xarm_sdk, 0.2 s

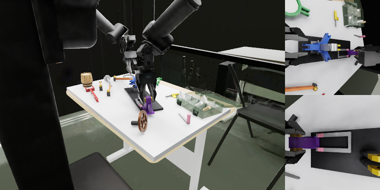R 204 -147 64, -9 -24 -97, 94 -34 -1, 36. L 345 143 108, -24 -65 -73, -94 35 0, 29. Camera -279 -695 402, 59 71 -40, 77 -64 0
right.set_servo_cartesian([204.1, -146.5, 64.2, -179.7, 14.8, 70.2])
right.set_gripper_position(286)
left.set_servo_cartesian([345.3, 142.9, 108.2, -180.0, -43.5, -110.3])
left.set_gripper_position(228)

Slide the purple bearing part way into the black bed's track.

right.set_servo_cartesian([204.2, -146.3, 64.2, -179.7, 14.8, 70.2])
right.set_gripper_position(0)
left.set_servo_cartesian([345.2, 142.9, 108.2, -180.0, -43.5, -110.2])
left.set_gripper_position(237)
